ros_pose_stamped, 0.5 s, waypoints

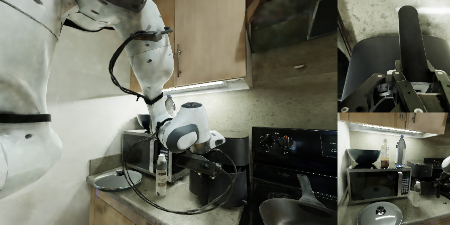R 564 -194 132, 50 -6 -86, 16 99 2, 35. Camera -40 -298 377, 90 43 5, 43 -90 2
pose: {position: {x: 0.5635, y: -0.1942, z: 0.1315}, orientation: {x: 0.080, y: 0.961, z: -0.011, w: 0.263}}
gripper: {position: 0.0347}

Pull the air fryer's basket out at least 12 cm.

pose: {position: {x: 0.5330, y: -0.1938, z: 0.1336}, orientation: {x: 0.078, y: 0.963, z: -0.021, w: 0.257}}
gripper: {position: 0.0000}
